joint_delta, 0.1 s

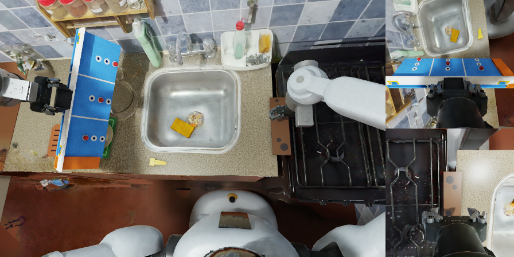R joints -116 -56 69 107 3 35 -52, 420 -191 486, 0 0 -100, 0 100 0, 84. L joints 63 62 -11 -88 -55 -24 70, 405 490 774, 26 2 -97, -95 18 -25, 56. Camera 148 7 1363, 26 16 -95, 3 -99 -16

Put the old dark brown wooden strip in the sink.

R502504500507497497502501 L500500500500500500500459
